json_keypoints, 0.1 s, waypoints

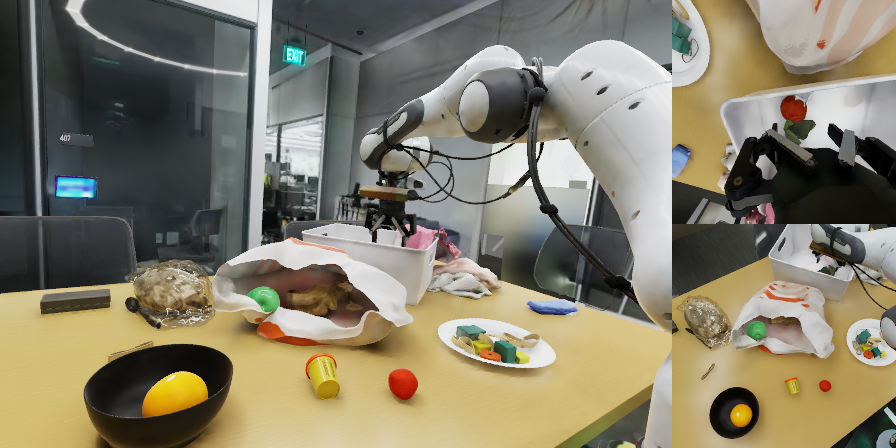R 621 -423 144, 1 -4 -100, 99 15 1, 88. Camera 101 481 338, 62 -77 -13, -77 -63 7
{"arm": {"points": [619.6, -418.4, 264.3, 567.9, -430.8, 143.9, 674.5, -414.9, 144.8]}}

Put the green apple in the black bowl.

{"arm": {"points": [626.6, -377.1, 319.8, 572.2, -389.5, 200.6, 679.1, -374.2, 199.2]}}
